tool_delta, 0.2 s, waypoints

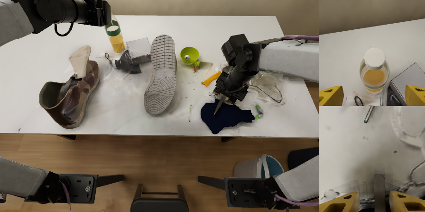R 239 524 261, 2 100 4, 81 0 -58, 27. L -198 321 457, 16 59 79, 98 -1 -20, 58. Camera 542, -1 92 39, 100 1 0

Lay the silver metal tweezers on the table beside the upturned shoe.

R502503503499500500501 L500500500500500500501
